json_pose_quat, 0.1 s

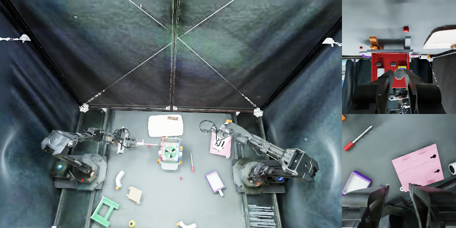R 145 -271 171, 0 -1 -100, 86 -51 0, 31. L 158 192 99, -4 -93 -38, 100 -4 0, 15. Camera -212 12 1254, 44 -1 -90, 2 -100 2
{"right": {"position": [0.145, -0.271, 0.171], "rotation": [0.003, 0.868, 0.497, -0.004], "gripper": 0.031}, "left": {"position": [0.158, 0.192, 0.099], "rotation": [0.386, 0.599, 0.574, -0.403], "gripper": 0.015}}

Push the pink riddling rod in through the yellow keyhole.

{"right": {"position": [0.145, -0.268, 0.170], "rotation": [-0.001, 0.864, 0.503, 0.011], "gripper": 0.038}, "left": {"position": [0.160, 0.191, 0.100], "rotation": [0.389, 0.598, 0.573, -0.403], "gripper": 0.000}}
